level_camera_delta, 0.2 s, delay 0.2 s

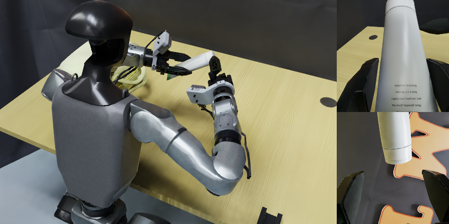R 135 534 806, -2 -6 100, -32 -95 -6, 63. L 59 561 858, 98 17 -7, -9 14 -99, 51. Camera 818, 0 65 76, 100 0 0

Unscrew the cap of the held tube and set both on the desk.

R490496503505494480499 L501498501477482498459
